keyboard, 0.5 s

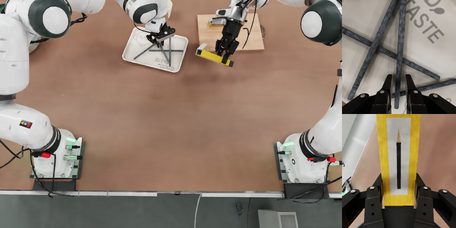R 218 915 602, -30 49 -82, -43 70 57, 45. L -69 1004 765, -2 100 -3, -89 -3 -46, 22. Camera 1028, -1 94 35, 100 1 0

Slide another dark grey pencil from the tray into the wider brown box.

R> x40 L> f7 s1
